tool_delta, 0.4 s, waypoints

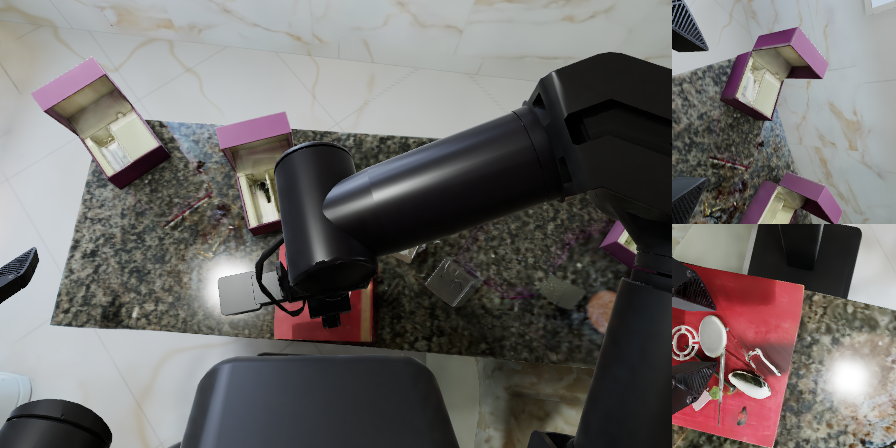R -15 702 86, 0 100 0, -18 0 98, 47. L -434 558 161, 38 58 72, 88 2 -48, 103. Camera 742, 0 96 29, 100 0 0

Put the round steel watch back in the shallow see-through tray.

R500500502501500501453
